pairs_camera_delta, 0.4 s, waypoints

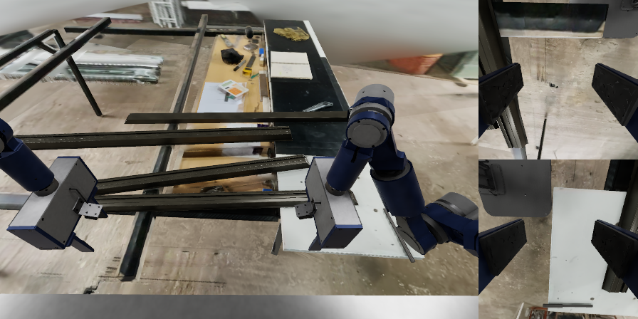R 170 166 533, -1 67 74, -1 -74 67, 72. L -337 165 526, 0 67 74, 2 74 -67, 74. Base. Head 0 48. Camera 589, 1 -67 -74

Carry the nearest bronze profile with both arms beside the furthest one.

R: rotation rx=+0.0 ry=-0.1 rz=-0.1 grip=-2 | L: position x=+0 y=+0 z=+0 grip=-1 | base forward=+20 left=-2 turn_left=+0.1 | head pan=+0.0 tilt=-0.1
